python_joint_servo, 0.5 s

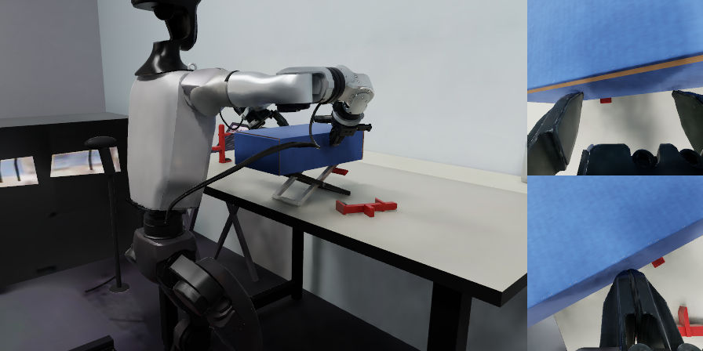R joints -45 -89 32 4 52 27 64, 290 -206 150, 30 61 -73, 90 -44 0, 0. L joints -65 42 -43 -33 -20 63 -41, 280 -28 140, 33 -64 -69, -89 4 -46, 70. Camera -491 -902 317, 62 75 -23, 77 -64 0
right.servo_j([-0.789, -1.546, 0.564, 0.067, 0.908, 0.470, 1.114])
right.gripper.move(0.000)
left.servo_j([-1.140, 0.740, -0.753, -0.573, -0.343, 1.100, -0.714])
left.gripper.move(0.070)

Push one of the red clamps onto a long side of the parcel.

right.servo_j([-0.774, -1.563, 0.563, 0.162, 0.901, 0.403, 1.195])
left.servo_j([-1.110, 0.818, -0.697, -0.603, -0.351, 1.061, -0.738])
